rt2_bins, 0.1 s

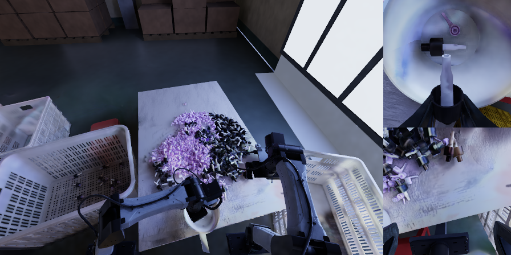R 218 -356 212, 16 -1 -99, -9 -100 0, 98. L 118 -64 112, 0 0 -100, -90 -43 0, 29. Camera -53 -54 856, 67 -3 -75, -6 -100 -2

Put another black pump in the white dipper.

0 128 128 128 128 128 128 0 128 129 114 128 127 128 255
